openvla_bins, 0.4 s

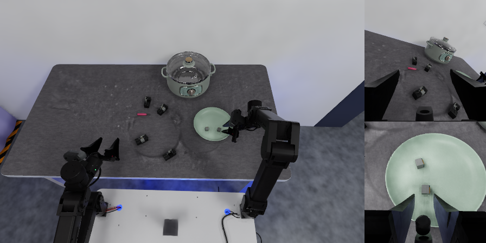R 209 36 1011, -61 23 76, 30 -82 49, 31. L -287 76 797, 31 -74 60, 89 0 -47, 88. Camera 926, -1 -52 -86

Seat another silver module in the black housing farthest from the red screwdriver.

124 130 133 128 130 131 93 128 128 128 128 128 128 255
